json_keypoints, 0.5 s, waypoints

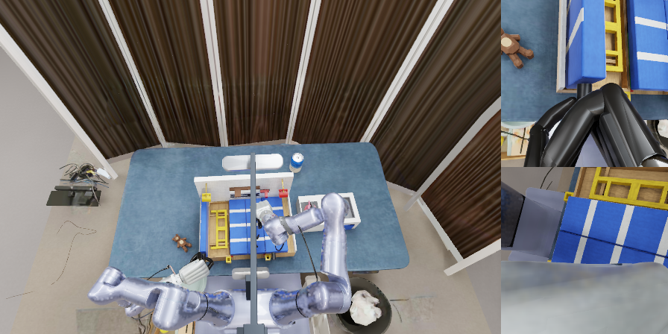R 332 -36 188, -35 25 -90, 91 29 -28, 31, tips -18 93 122, -33 119 145, -31 77 88, -46 80 76, -61 81 63. L 203 196 139, 51 -22 -83, 3 -96 27, 17, tips 17 95 111, 41 113 137, 32 81 73, 48 82 65, 64 82 55. Camera -92 9 1389, 51 -2 -86, -3 -100 0
{"right": {"points": [374.5, -66.7, 295.7, 308.8, -43.8, 194.7, 355.1, -29.0, 180.6], "thumb": [-18.1, 93.3, 122.5], "index": [-32.7, 118.7, 144.8], "middle": [-30.9, 77.4, 88.1], "ring": [-46.2, 79.6, 75.6], "little": [-61.2, 81.2, 63.4]}, "left": {"points": [141.4, 221.9, 238.7, 203.3, 178.2, 143.8, 202.2, 213.6, 133.9], "thumb": [16.8, 94.5, 110.8], "index": [40.8, 112.9, 136.7], "middle": [31.9, 81.3, 73.4], "ring": [48.4, 82.0, 65.2], "little": [64.3, 82.1, 55.4]}}

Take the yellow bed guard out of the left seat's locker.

{"right": {"points": [372.6, 54.9, 262.5, 322.2, 64.5, 150.2, 377.7, 81.3, 142.0], "thumb": [-18.0, 93.7, 121.9], "index": [-32.7, 118.6, 144.8], "middle": [-30.8, 77.5, 88.0], "little": [-61.1, 81.3, 63.4]}, "left": {"points": [140.5, 223.2, 237.9, 202.2, 188.3, 140.5, 201.5, 207.6, 135.2], "thumb": [16.8, 94.5, 110.9], "index": [40.8, 112.7, 136.6], "middle": [31.8, 81.4, 73.3]}}
